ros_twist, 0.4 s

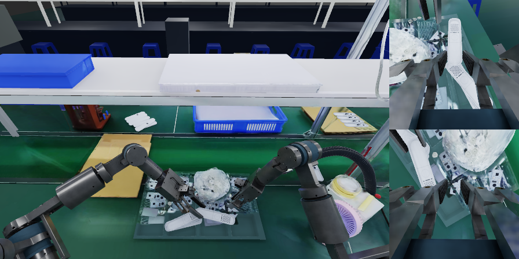R 441 -153 105, 19 25 -95, 84 -54 2, 29. L 413 -24 93, -17 -65 -74, -97 26 -1, 35. Base. Camera 49 2 797, 78 0 -63, 0 -100 0

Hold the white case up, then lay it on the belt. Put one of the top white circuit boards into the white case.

right_twist: {linear: {x: -0.004, y: -0.011, z: -0.036}, angular: {x: 0.00, y: -0.06, z: -0.13}}
right_gripper: {position: 0.038}
left_twist: {linear: {x: -0.016, y: 0.009, z: -0.001}, angular: {x: 0.00, y: 0.00, z: 0.00}}
left_gripper: {position: 0.015}
cmd_vel: {linear: {x: 0.000, y: 0.000}, angular: {z: 0.000}}
